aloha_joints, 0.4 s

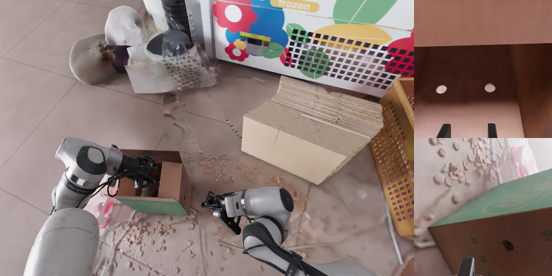R joints 73 -78 -101 -162 -53 144 -128, 365 -91 179, 7 79 -61, 39 54 74, 0. L joints 69 -35 -67 -140 -73 98 -51, 443 82 270, 3 -63 -78, 100 1 3, 35. Camera 154 -207 1097, 49 12 -87, 6 -99 -10
[1.208, -0.609, -1.162, -2.445, -1.267, 1.714, -0.899, 0.39, 1.275, -1.364, -1.760, -2.820, -0.930, 2.522, -2.234, 0.00]

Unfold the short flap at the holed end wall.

[1.098, -0.823, -1.139, -2.292, -1.083, 1.662, -1.197, 0.39, 1.275, -1.364, -1.760, -2.820, -0.930, 2.522, -2.234, 0.00]
